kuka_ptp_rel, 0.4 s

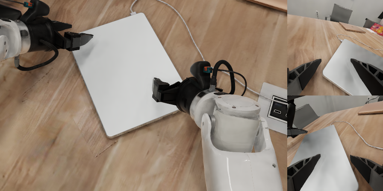R joints -52 -87 55 -56 28 37 16, 598 71 42, 52 62 -58, 58 -76 -30, 81. L joints 48 -50 -52 -39 -53 20 -33, 636 348 44, 75 -39 -53, -27 -92 29, 81. Camera 178 -42 759, 44 20 -88, 41 -91 0

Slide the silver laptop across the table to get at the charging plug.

R: PTP_REL {A1 0.27, A2 -0.54, A3 -0.57, A4 3.43, A5 -0.45, A6 -2.92, A7 0.98}
L: PTP_REL {A1 -2.75, A2 -4.17, A3 1.58, A4 7.80, A5 1.84, A6 -3.33, A7 -1.89}
